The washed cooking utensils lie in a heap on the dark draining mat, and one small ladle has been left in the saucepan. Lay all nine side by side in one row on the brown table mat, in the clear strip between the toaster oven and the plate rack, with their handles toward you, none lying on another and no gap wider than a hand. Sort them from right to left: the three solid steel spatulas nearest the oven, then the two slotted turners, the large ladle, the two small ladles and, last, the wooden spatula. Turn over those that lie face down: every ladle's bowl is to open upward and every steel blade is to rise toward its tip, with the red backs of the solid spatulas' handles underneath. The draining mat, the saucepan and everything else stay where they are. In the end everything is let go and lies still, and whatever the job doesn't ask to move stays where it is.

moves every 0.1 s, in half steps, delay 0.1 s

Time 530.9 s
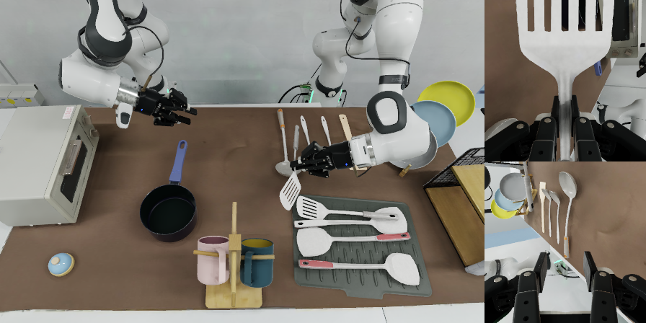C555 R467661402586550513451587494042e392584503 L535675370411545508457412520013e606597474

R629514469508504428500 L385424615522464573490
R625518467508504432500 L387428607520466568490
R619520469505504448500 L404446574513476546490
R613522471503504464500 L417462542505486526490
R605520474498504480500 L450470513498492514490
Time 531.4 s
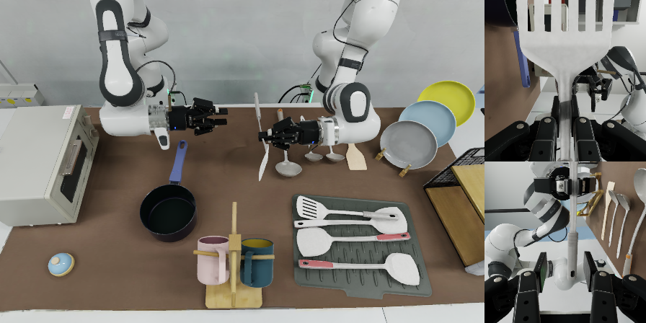C555 R492660402599506515494600501042e405586487 L512666388400505493495400499013e601591486

R595512478496506490500 L476474495496494508490
R576508480496506496500 L492478490494496506490
R561510475496508500500 L498480488494496504490
R541516471496510502500 L498480488494496504490
R529520469498510502500 L498478490494496504490
